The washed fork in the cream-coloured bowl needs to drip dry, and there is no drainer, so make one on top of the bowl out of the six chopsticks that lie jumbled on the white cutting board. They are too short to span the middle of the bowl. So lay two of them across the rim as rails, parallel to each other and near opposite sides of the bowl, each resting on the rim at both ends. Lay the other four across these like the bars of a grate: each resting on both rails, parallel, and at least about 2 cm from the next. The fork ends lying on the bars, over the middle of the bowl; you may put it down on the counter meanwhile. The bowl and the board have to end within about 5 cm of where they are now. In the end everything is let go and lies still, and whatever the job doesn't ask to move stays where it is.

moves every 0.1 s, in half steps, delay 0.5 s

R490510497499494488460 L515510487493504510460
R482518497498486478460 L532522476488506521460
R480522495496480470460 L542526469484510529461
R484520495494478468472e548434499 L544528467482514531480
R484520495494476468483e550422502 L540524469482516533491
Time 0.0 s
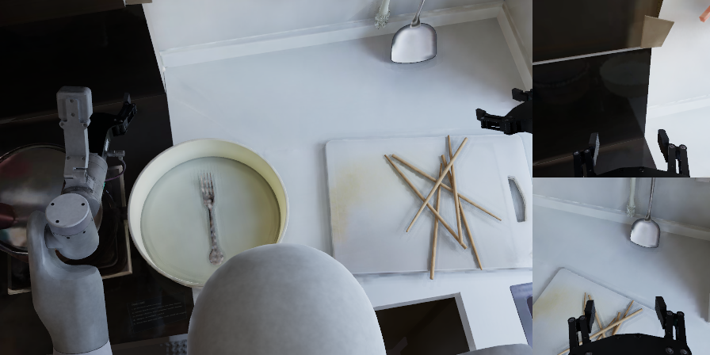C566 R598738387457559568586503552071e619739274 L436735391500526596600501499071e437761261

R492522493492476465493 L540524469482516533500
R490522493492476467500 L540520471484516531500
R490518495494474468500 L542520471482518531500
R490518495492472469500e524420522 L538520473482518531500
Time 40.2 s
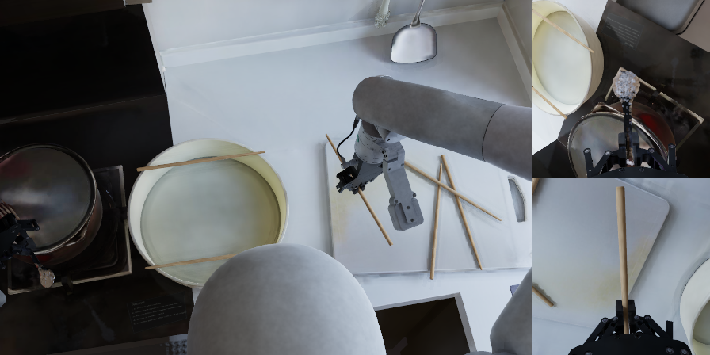C566 R540772363496600496409494458006e600671323 L409749330545588515432545442007e383687244

R426502491500506504496
R428502495500506502496
R428502493500506502496
R426502493500506504496
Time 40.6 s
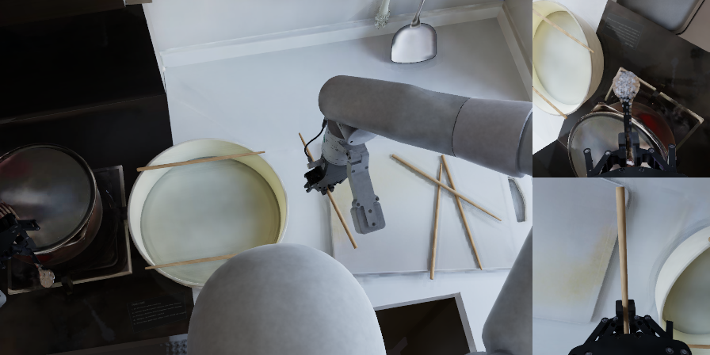C566 R524770362493600497407493464006e591670327 L409749330545588515432545442007e383687244

R426502491500506504496e455522515
R428504493500506502496e455526515
R427506489498506504496
R427504489500506504496
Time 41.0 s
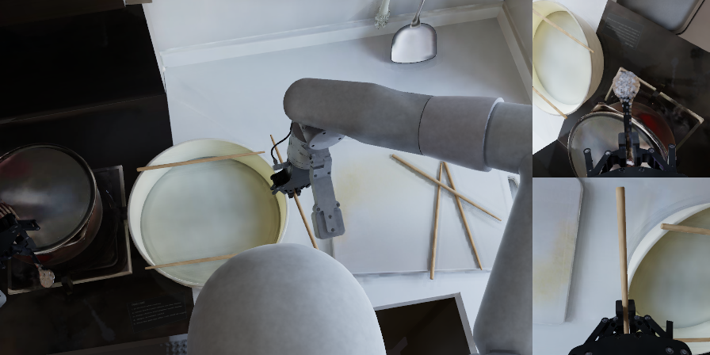C566 R511770361491600497406490468006e583671331 L409749330545588515432545442007e383687244

R426502491500508502496
R426502491498508502496
R424502491500506504496
R426504491500506504496
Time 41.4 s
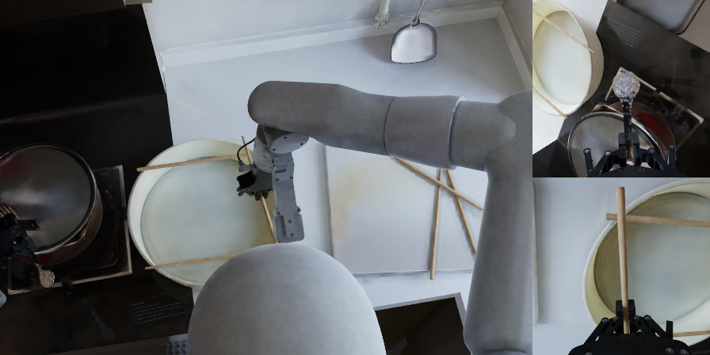C566 R497770359488599498404488473006e573673333 L409749330545588515432545442007e383687244

R427506489500506502496e448532500
R428514491500506502496e446540500
R429524487498508504496
R441532490498506502496
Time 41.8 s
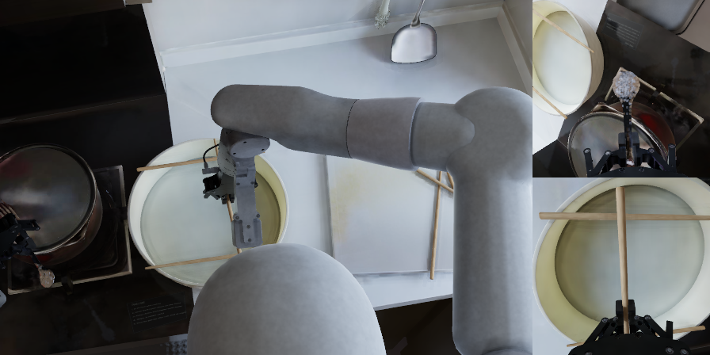C566 R482770358486599498403486479006e562676334 L409749330545588515432545442007e383687244

R449534488
R469524492
R488520495
R500520502e502524502
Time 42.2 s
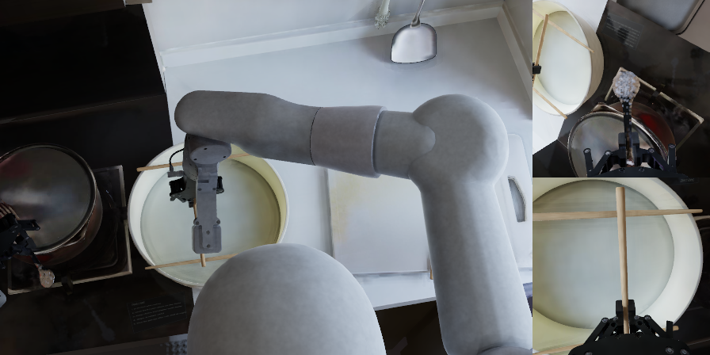C566 R466772357483599499403483485006e551682334 L409749330545588515432545442007e383687244

R502518500e506524502
R498512496
R500506500500502502514
R500502502500500502508
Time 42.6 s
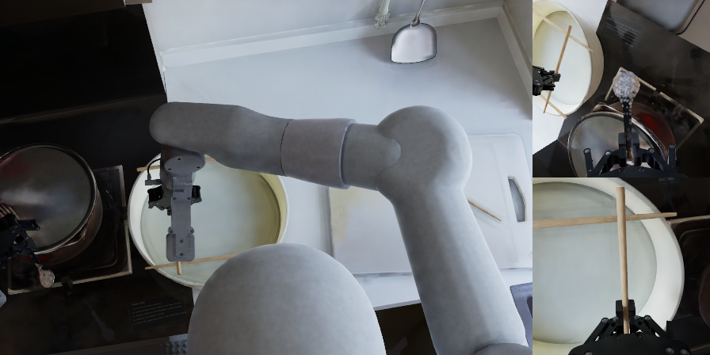C566 R459776355483598498403483486006e544687333 L409749330545588515432545442007e383687244

R500502500500500500505
hold
hold
hold
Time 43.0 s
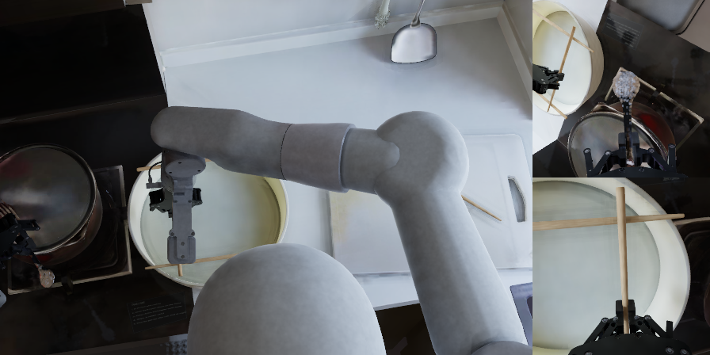C566 R460779355483598498403483486007e544689333 L409749330545588515432545442007e383687244

R502492500
R502484500
R506464502
R508450503
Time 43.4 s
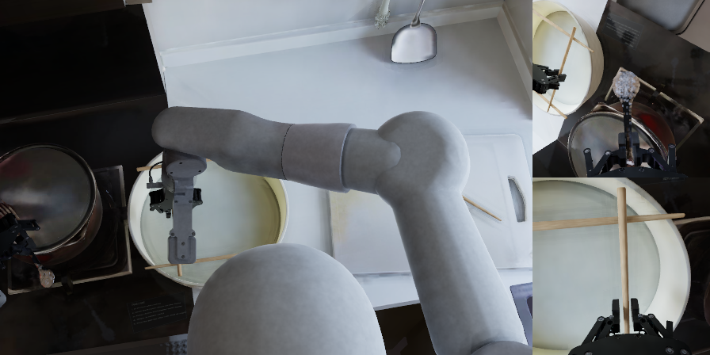C566 R460779355483598498403482486013e544689333 L409749330545588515432545442007e383687244

R506466504
R502488504
hold
hold
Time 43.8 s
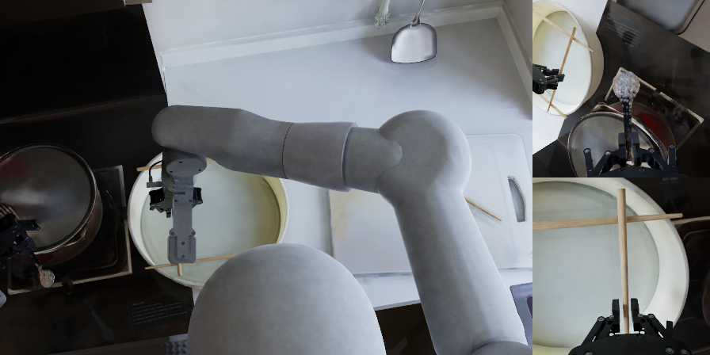C566 R460777355483598498403483486013e545688333 L409749330545588515432545442007e383687244

R526498504500498500500
R551498510500494498500
R569498519502492496500
R571498519502492498500
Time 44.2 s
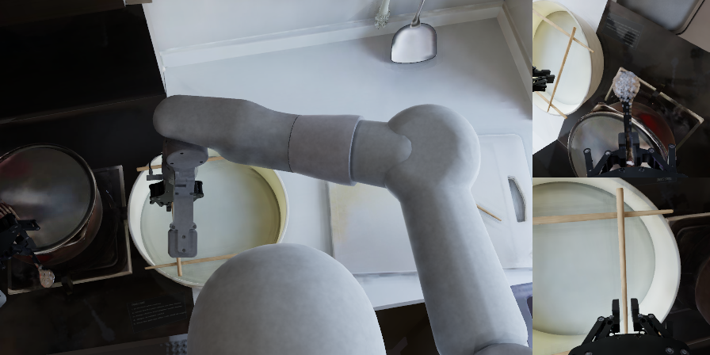C566 R461772355483598498403482486013e548685334 L409749330545588515432545442007e383687244

R573498517502492498500
R575500517502492496500
R573500517500490496500
R573498517500490498500
R575498517502492498500
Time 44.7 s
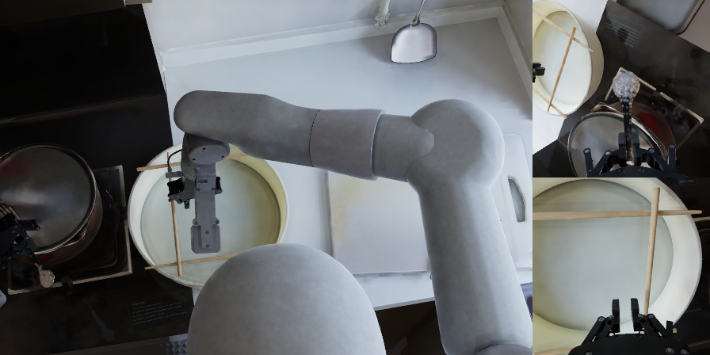C566 R470771357484599498403484481013e555684335 L409749330545588515432545442007e383687244

R575498515502492498500
R573498515500492498500
R573498517500492498500
R573500517502492496500
